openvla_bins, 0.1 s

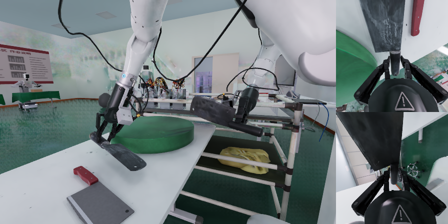R 267 48 592, -53 55 -65, 30 83 47, 31. L -263 115 639, -42 89 18, -70 -19 -69, 38. Camera 306, -2 -98 -19

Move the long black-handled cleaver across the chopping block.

128 128 128 128 128 128 0 129 137 129 127 127 127 0
